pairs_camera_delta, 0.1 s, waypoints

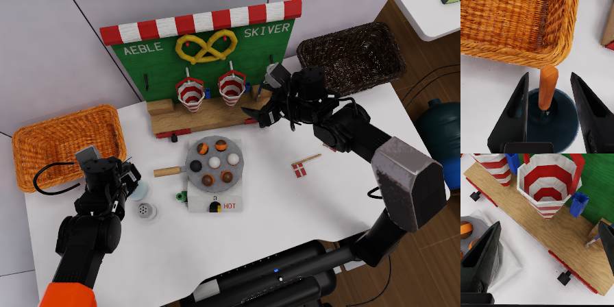R 65 -139 736, -74 -32 59, 60 -72 36, 86. L -291 42 722, -32 -42 85, 88 -46 11, 37. Camera 845, 0 -27 -96

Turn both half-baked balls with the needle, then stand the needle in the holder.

R: position x=+0 y=+0 z=-1 rotation rx=+0.1 ry=+0.0 rz=+0.0 grip=+1 | L: position x=-2 y=-1 z=+4 rotation rx=-0.4 ry=+0.0 rz=-0.2 grip=-37
